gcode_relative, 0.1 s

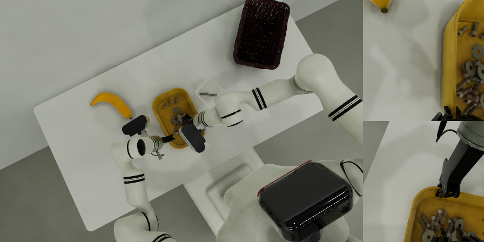R 326 69 92, 14 33 -93, 98 9 18, 21. L 318 158 49, -7 -29 -96, -8 -95 29, 9. Camera 273 122 1007, 9 -5 -99, -53 -85 0

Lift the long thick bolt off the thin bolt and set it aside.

T1 G91 G1 X1.5 Y8.6 Z-15.8 A-0.2 B-0.6 C1.6 S19.9
T2 G91 G1 X0.0 Y0.0 Z0.0 A0.0 B0.0 C0.0 S4.9
